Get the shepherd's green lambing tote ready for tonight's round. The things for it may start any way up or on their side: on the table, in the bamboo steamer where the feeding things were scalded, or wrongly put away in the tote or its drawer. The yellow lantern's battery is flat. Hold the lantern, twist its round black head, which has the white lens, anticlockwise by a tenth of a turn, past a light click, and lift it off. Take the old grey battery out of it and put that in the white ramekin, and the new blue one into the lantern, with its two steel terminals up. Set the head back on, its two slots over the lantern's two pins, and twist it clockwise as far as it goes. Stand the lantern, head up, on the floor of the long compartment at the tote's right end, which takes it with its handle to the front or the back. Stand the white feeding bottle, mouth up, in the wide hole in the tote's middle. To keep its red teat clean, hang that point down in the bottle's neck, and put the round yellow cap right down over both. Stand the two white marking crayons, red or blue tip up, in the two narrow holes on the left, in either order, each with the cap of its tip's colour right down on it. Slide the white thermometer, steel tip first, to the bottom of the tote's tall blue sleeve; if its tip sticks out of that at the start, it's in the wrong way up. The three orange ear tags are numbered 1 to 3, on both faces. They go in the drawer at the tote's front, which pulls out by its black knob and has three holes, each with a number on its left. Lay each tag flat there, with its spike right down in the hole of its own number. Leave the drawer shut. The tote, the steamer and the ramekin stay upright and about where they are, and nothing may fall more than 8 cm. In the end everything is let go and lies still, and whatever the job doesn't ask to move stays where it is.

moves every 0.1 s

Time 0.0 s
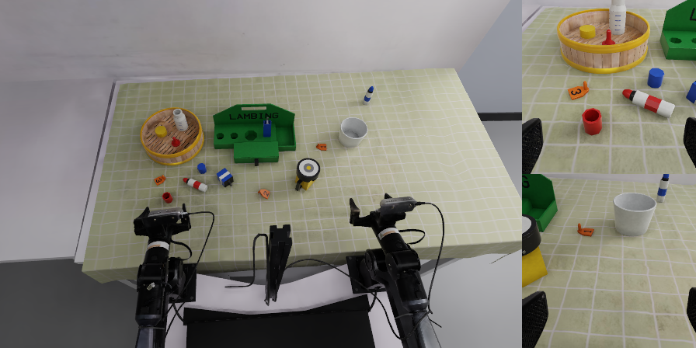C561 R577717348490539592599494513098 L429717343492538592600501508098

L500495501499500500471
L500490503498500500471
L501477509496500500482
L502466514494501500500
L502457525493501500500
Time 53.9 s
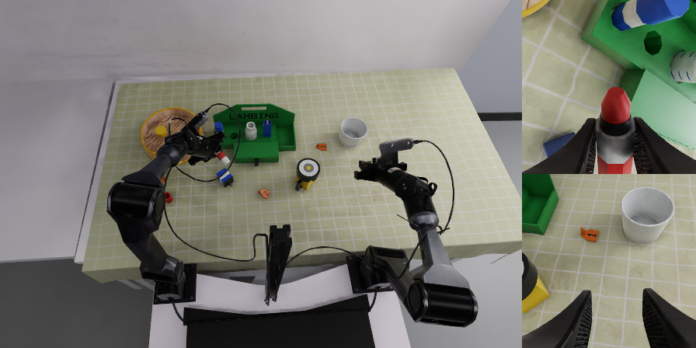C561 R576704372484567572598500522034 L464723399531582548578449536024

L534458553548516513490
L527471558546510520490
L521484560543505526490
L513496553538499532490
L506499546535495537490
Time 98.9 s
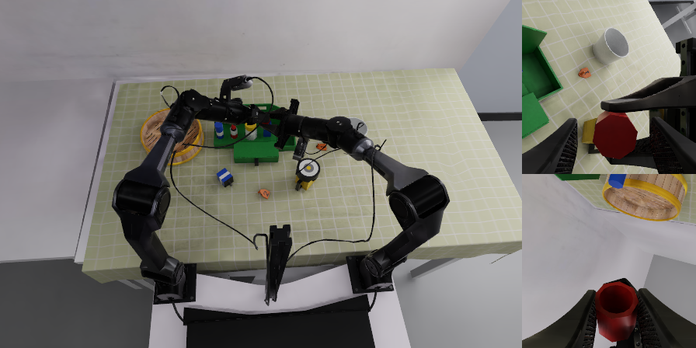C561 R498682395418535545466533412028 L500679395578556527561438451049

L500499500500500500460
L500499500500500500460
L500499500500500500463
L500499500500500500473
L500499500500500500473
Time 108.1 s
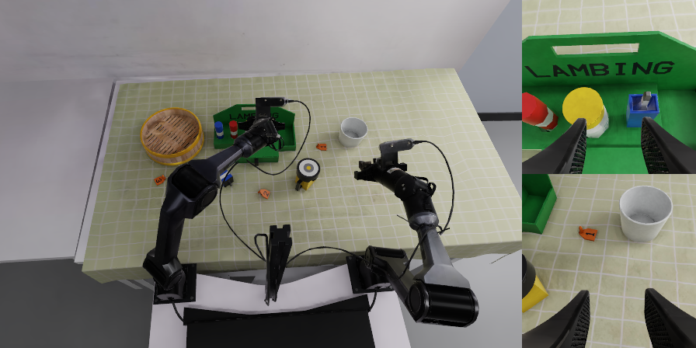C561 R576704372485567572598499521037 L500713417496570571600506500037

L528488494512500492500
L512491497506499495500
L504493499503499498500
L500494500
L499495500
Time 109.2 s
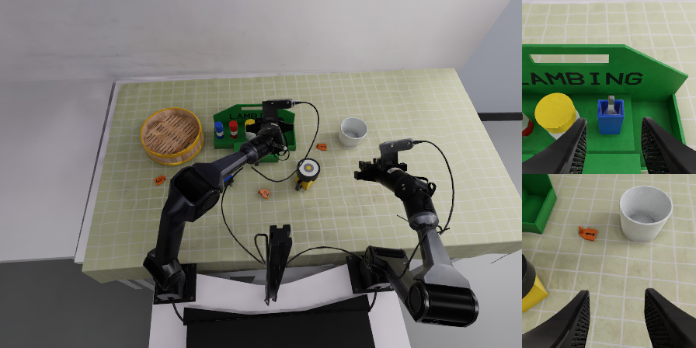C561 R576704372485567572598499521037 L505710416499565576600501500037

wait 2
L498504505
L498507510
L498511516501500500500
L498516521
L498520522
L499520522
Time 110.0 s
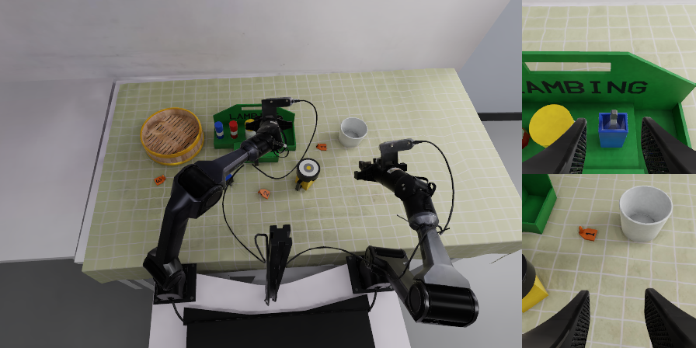C561 R576704372485567572598499521037 L504713421499564577600501501037

L500517518
L501514516
L501511510
L501508507
L501507504
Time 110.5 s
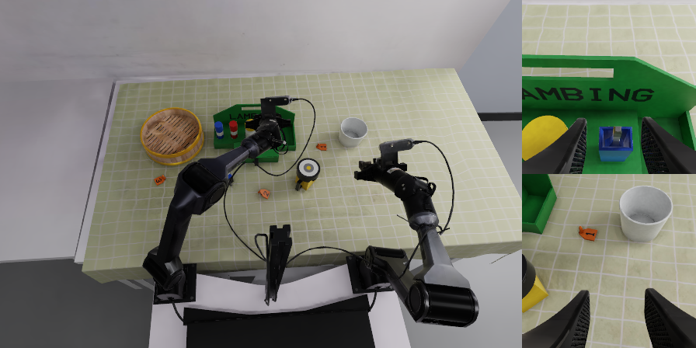C561 R576704372485567572598499521037 L504716425499564577600500502037

L500506504
L500506504
L500506504
L500505503
L500503502
hold
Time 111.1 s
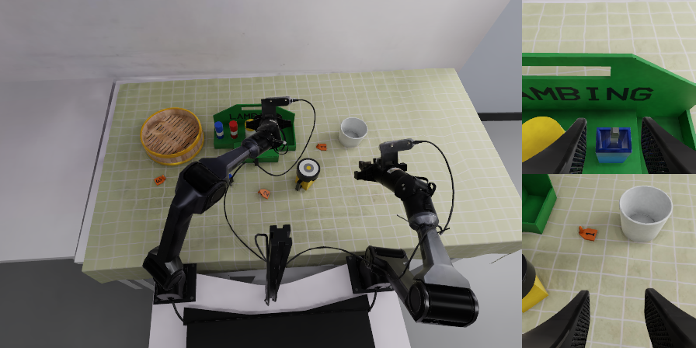C561 R576704372485567572598499521037 L504718426499564577600500501037

hold
hold
hold
hold
hold
L500500499500500500463
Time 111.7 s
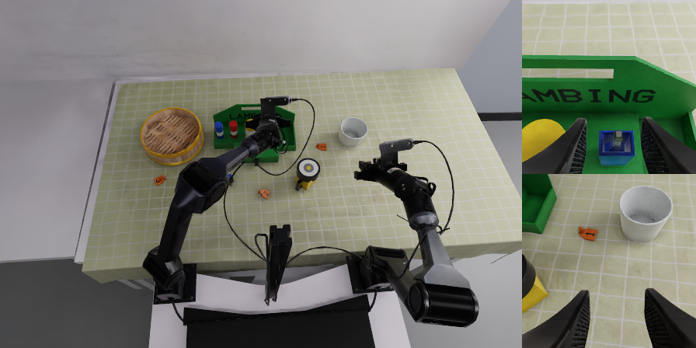C561 R576704372485567572598499521037 L504717426499564577600500501030

L500500499500500500463
L500500499500500500477
hold
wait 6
R505502504501500495500 L500492499
R510504509502500491500 L500485499
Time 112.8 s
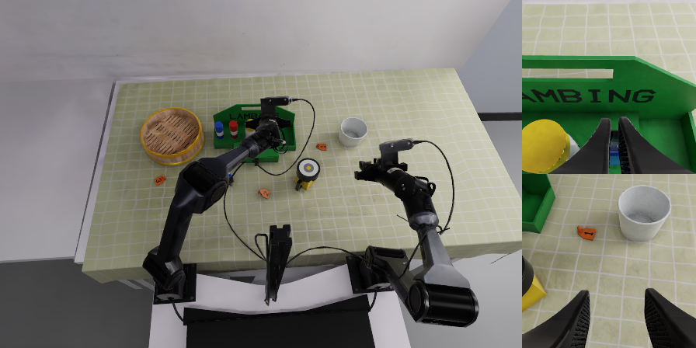C561 R577704372487567573598497521037 L504717426499564577600501500005

R516501524508497479500 L499474499
R519498536514493469500 L499464499
R499491546522483466500 L499457499
R477486549526473467500 L499456498
R443487539526463474500 L499457497
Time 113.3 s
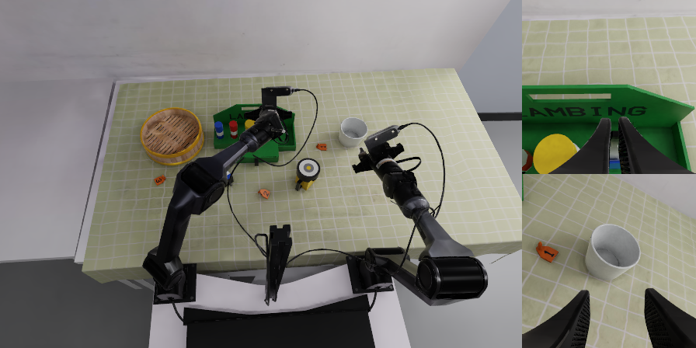C561 R578703387495553585584455532037 L504706427499564577600502500005

R422488528524456481500 L499458497
R408497507518452489500 L499459497
R402505490512451495500 L499461497
R411511475506456498500 L499462496
R425513469502461500500 L499463496
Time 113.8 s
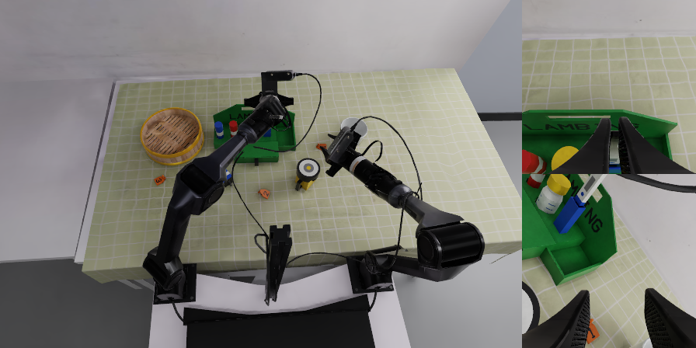C561 R548703390454538580549435558037 L504692427499563577600501500005

R448511472500472501500 L502476486494496486496
R464509476498480502500 L506491476488493474496
R479506485498489501500 L507508464482488463496
R489504490498494501500 L505514458479484457496
R494503494499497501500 L503516456479480455496
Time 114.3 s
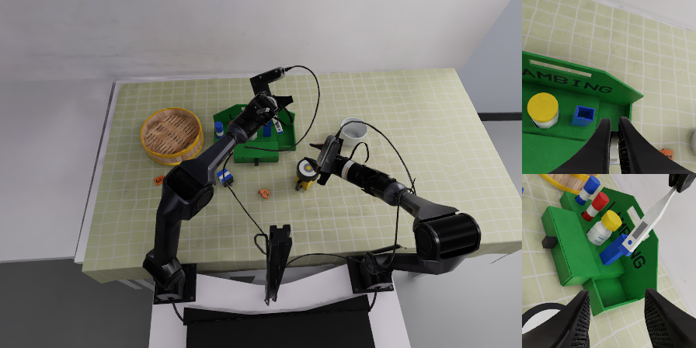C561 R534705383435538566532435569037 L506690414515574566593467516005

R496501496 L501515456478478455496
R496501496 L498514456478476457496
R496501496 L496512456478474459496
R497502497 L495508462480475464496
R498501498 L495506468482477469496
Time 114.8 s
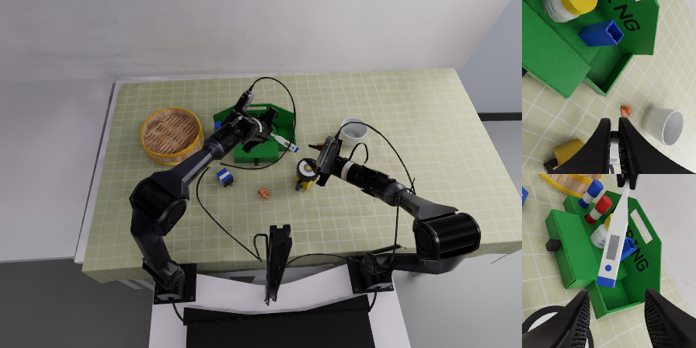C561 R534706382433538564532436570037 L503698396534578552555438557005

L497502478488483477496
L498499486492488483496
L499496494496493490496
L500494499498496494496
L501494501500498496496
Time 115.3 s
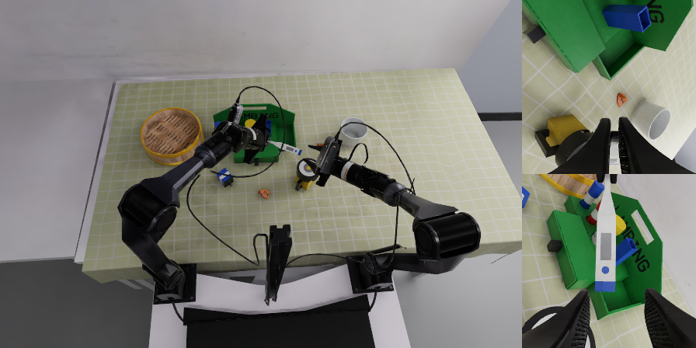C561 R533706382433538564531436570037 L502700391539577550538437568005

L501494501500498496496
L501494501500498497496
L501494501500498497496
L500494501500499497496
L500495501
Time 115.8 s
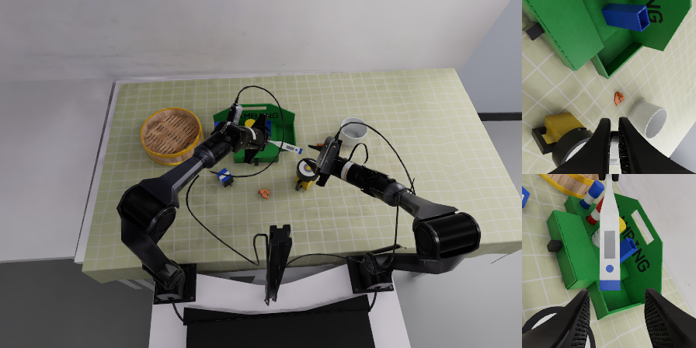C561 R533706382433538564531436570037 L502699391540577550535437569005

L501497501
hold
hold
hold
R498501502
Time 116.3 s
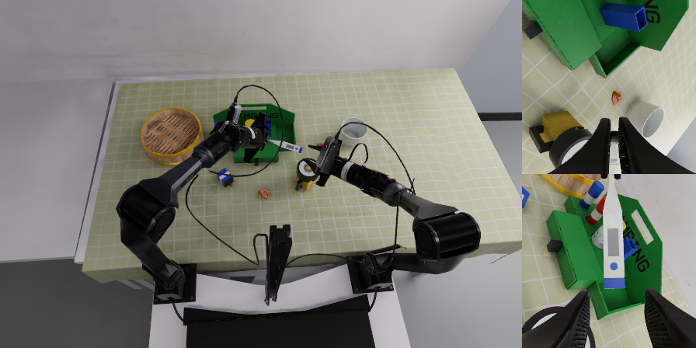C561 R533706382433538564532436570037 L502699391541576550534436569005

R495502505500501499500
R492503507499501498500
R492503510499502497500
R493504513499502497500
R493505513500502498500
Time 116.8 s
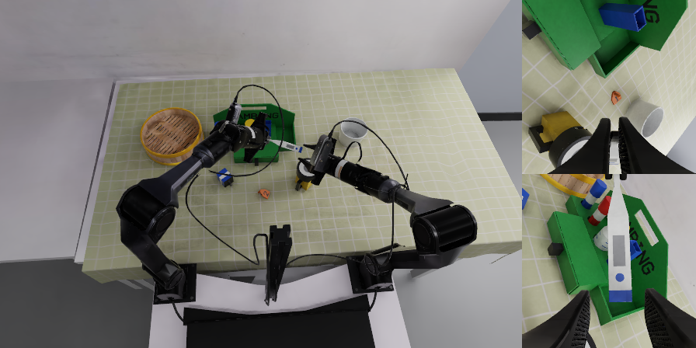C561 R530707384434540564531437571037 L502698391541576550534436569005

R492505513
R492504513
R492503513
R493503512
R496502509
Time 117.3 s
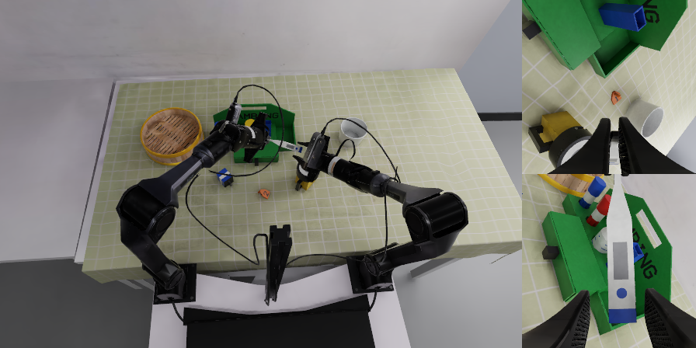C561 R526710388435540564532437571037 L502698391541576550534436569005

R499501506
R500499504
R500499503
R500499503
R501500503
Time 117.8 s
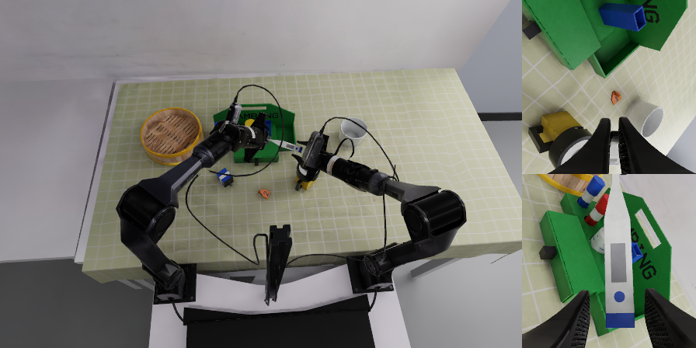C561 R526710389435540565532437571037 L502698391541576550534436569005

R501500502
hold
hold
R500500500500500500462
R500500500500500500462
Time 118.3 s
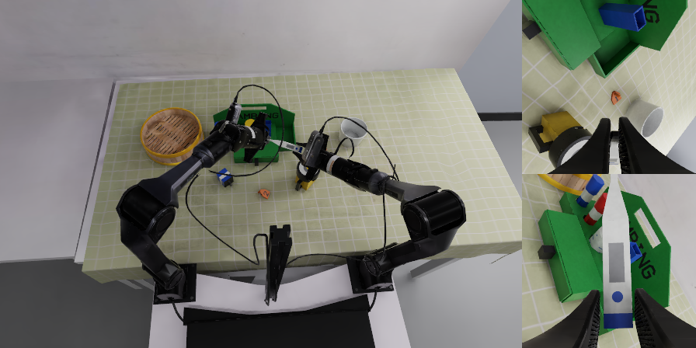C561 R526710389435540565532437571020 L502698391541576550534436569005

R500500500500500500477
R500500500500500500483
R500500499500500500483
R500500499500500500483
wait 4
L500500500500500500514
L500500500500499500511
L500500500500499500508
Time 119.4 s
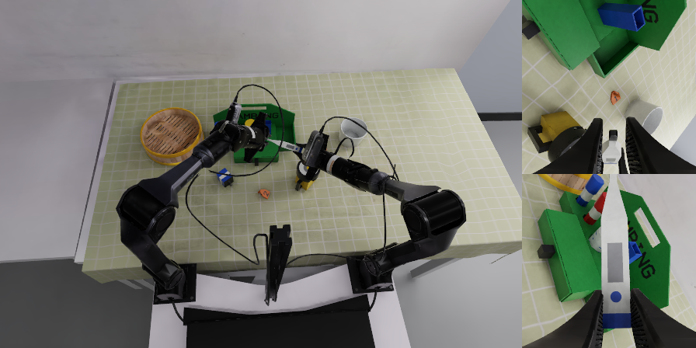C561 R526710389435540565532437571017 L502698391541576550534436569015

hold
hold
hold
L496495495
L493489491
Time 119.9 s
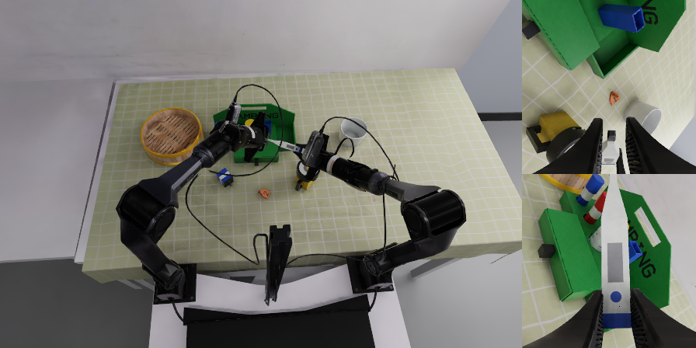C561 R526710389435540565532437571017 L502697391541575551533435569015

L484475482500501501500
L476464473
R499499505502498496490 L452474479506509510500
R497499509505498492490 L431488488513516518500
R494497521511495482490 L418506494517522525500
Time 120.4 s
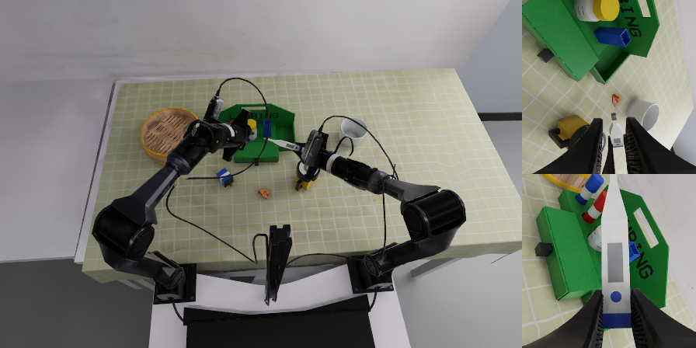C561 R525709390436541565527433569017 L486687386539574555546433558015

R490496531515493473490 L418516493518524528500
R488494540519491465490 L423518489519524529500
R486492544521490460490 L426517487521524529500
R486490544522489457490 L430518483521523531500
R486489544522489456490 L433518480520522532500
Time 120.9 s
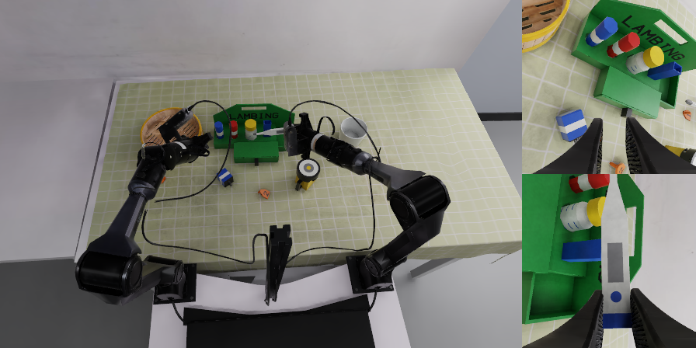C561 R519704406449549571482414547017 L454694380527573563584451522015

R486486542521489455490 L438520476518520534500
R486484540521489454490 L442521473517518535500
R486481537520490453490 L451520475514515532500
R486479534518491452490 L460518477511512529500
R486476529516492452490 L473513483507508521500
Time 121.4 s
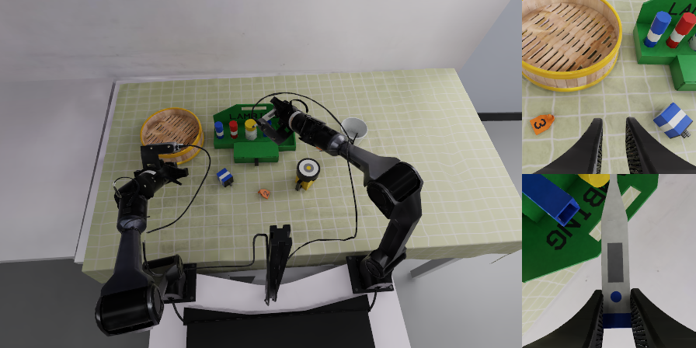C561 R511696421468553579427433516017 L432702369510569572599492494015

R487475525515492451490 L483509488505505515500
R489475518513493451490 L492505493502503507500
R489475514511494451490 L497502497
R493484508508496457490 L499501498
R495492504505497463490 L501502498
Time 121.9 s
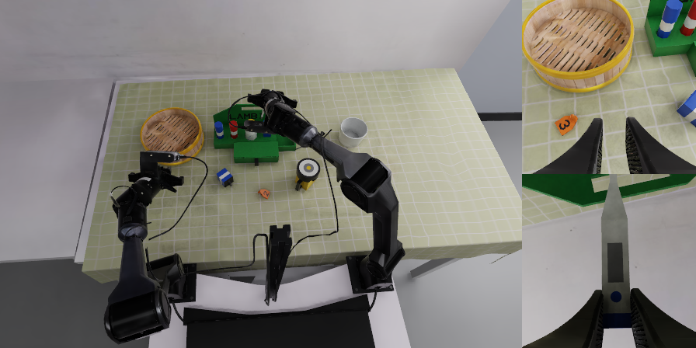C561 R503687426489551585402482498017 L429703367506567574599503490015

R500504502503499477490 L502502498
R503512503502500487490 L502502498
R504509504502501495490 L502502498
R504506504502501497490 L502502498
R502502503 L502502498
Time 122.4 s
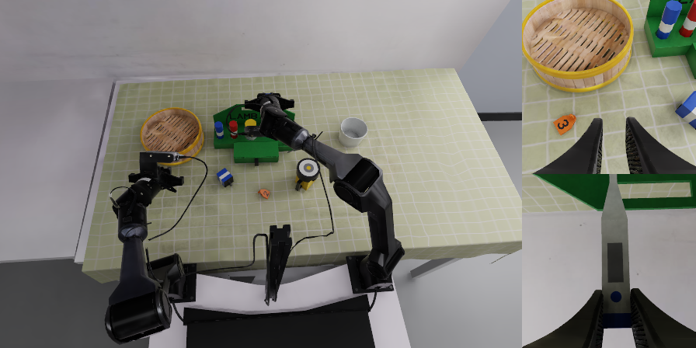C561 R503690426497551586400501496017 L429703367506567574600501490015

R501500503 L501501499
R501499503
R501499503
R501500503
R500500502
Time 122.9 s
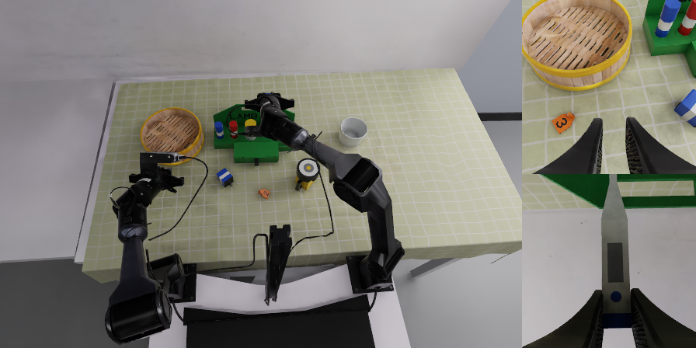C561 R503690427498550587400502496017 L429703367507567574599501490015

hold
hold
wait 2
R500502500
R500504500501501500490
R500509500
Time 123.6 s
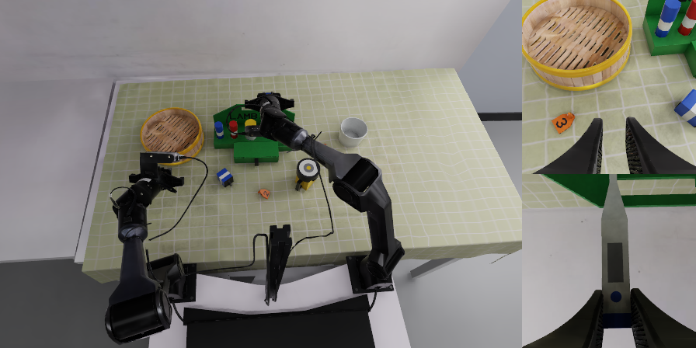C561 R503690427498549587400502497017 L429703367507567574599501490015

R500514500
R499520499
R499523499
R499527499
R499531500
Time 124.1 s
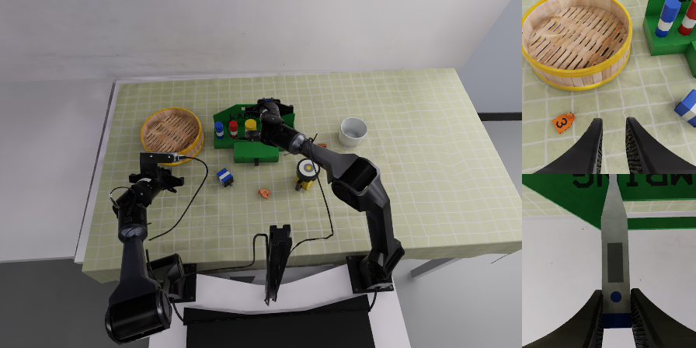C561 R503698427498548588400502497017 L429703367507567574599501490015

R500533500
R501533500
R501532500
R501531500
R501529500
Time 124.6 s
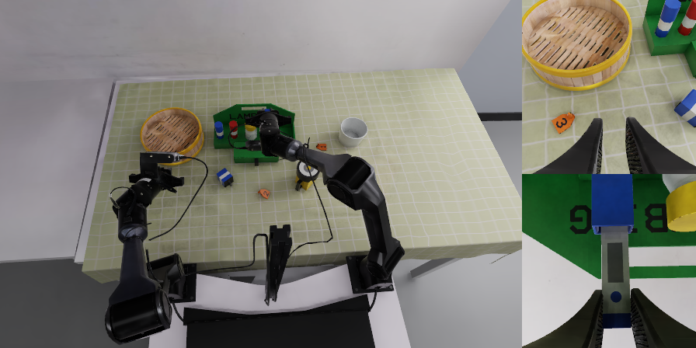C561 R503710427498548588400502497017 L429703367507567574599501490015

R501527500
R502522500
R502517500
R501511500
R501507500
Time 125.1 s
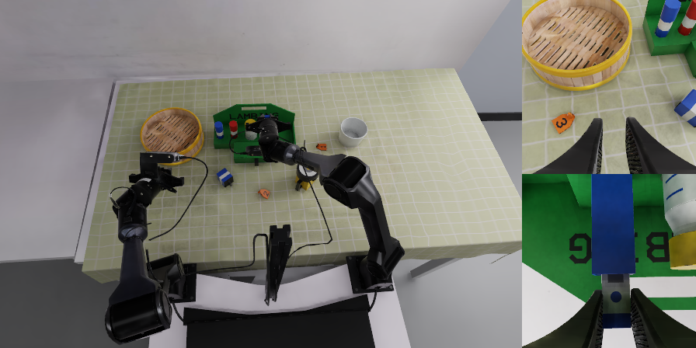C561 R503717427498548588400502497017 L429703367507567574599501490015

R501505500
R501504500
R501504500
R501504500
R501503500
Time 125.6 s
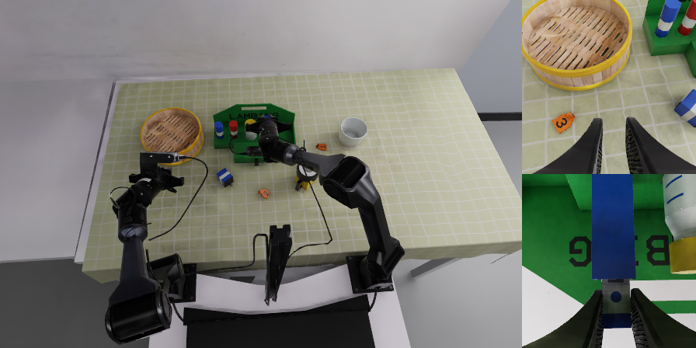C561 R503718427498548587400502496017 L429703367507567574599501490015

hold
hold
hold
hold
R501499500501500500514 L500501500500500500540
R501499500501500500511 L500501500500500500540
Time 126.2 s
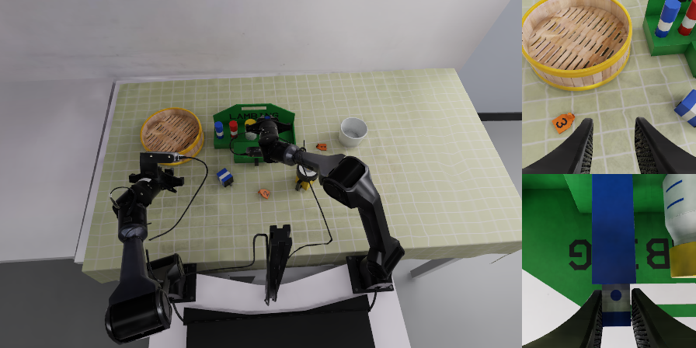C561 R503718427498549587400502496023 L429703367507567574599501490038

R501499500501500500509 L500500500500499500540
L500500500500499500540
R501498500 L499500500500499500538
L500500500501500501522
R501498500 L500500500501500501508
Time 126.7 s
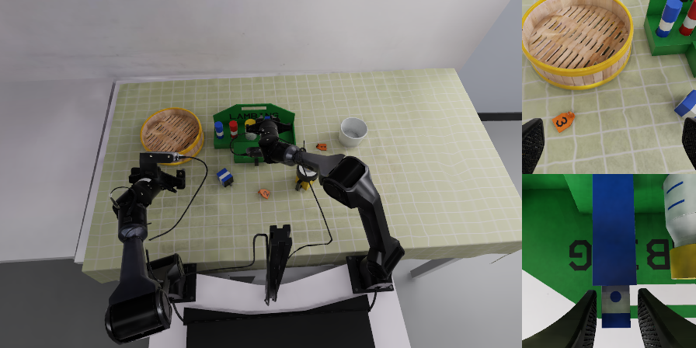C561 R503718427497548588400502496028 L429703366506568573600501491096

hold
hold
hold
R500491494
R500485488
